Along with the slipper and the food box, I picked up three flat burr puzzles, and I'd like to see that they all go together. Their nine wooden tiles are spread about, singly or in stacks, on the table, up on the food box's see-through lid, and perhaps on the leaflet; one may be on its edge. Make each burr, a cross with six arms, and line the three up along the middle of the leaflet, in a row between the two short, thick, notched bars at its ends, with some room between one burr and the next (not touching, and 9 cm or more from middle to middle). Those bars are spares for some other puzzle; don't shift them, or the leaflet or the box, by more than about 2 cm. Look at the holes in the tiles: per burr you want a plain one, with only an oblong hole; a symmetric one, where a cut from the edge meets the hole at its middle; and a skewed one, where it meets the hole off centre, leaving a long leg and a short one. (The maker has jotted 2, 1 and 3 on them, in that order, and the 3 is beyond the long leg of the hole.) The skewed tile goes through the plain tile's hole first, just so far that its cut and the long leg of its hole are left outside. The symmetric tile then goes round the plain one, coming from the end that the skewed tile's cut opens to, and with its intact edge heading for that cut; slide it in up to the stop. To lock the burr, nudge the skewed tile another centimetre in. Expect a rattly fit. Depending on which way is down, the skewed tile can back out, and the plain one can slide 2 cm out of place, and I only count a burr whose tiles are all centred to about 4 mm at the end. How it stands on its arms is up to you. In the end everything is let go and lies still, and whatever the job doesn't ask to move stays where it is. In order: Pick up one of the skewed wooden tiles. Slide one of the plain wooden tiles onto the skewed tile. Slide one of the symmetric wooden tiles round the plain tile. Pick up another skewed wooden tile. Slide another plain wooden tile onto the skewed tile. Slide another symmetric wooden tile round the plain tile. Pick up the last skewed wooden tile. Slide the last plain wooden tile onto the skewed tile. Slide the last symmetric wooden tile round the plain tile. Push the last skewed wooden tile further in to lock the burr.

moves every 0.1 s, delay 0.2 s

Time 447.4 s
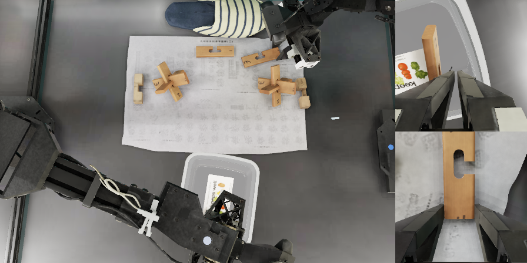C577 R545697341464592488472501596027 L505677237498600502458501409002

L503495509
L503494507
L503494509
L504494509
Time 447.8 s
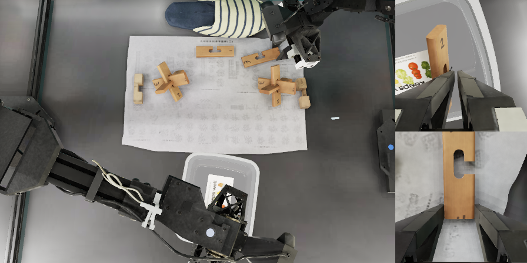C577 R545697341464592488472501596027 L506677240498600502459501409002

L503494507
L502494504
L501494501
L501494501
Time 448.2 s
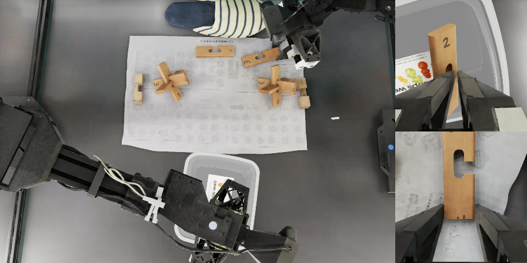C577 R545697341464592488472501596027 L507677242498600502459501409002

L501495501
L500496501
L501496501
L501495502
L500496501
L500496501
hold
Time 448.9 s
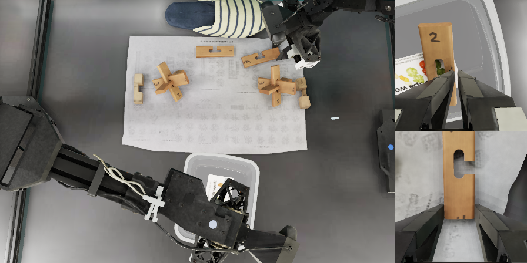C577 R545697341464592488472501596027 L507676242498600502459501409002

hold
hold
hold
hold
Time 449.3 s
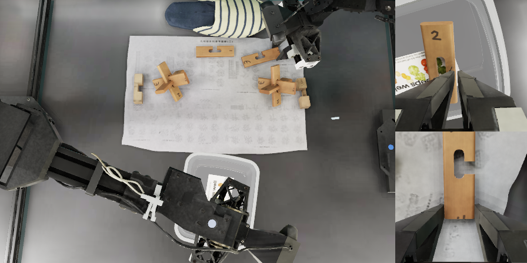C577 R545697341464592488472501596027 L507676242499600501459501409002

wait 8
R500496499 L500497500500500500540
R500492500 L500493500499499500540
R500481500 L508489502500500499526
R499471502 L516488503500500499507
R496466502502492501490 L518495503
